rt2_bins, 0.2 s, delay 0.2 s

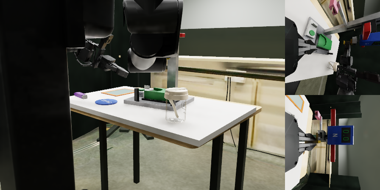R 322 -78 223, 98 17 0, 17 -98 1, 9. L 226 85 136, 37 -80 -47, -91 -42 0, 0. Camera -553 -718 276, 73 65 -21, 67 -75 0

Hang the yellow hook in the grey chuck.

0 128 128 128 128 128 128 255 128 128 128 128 128 128 255
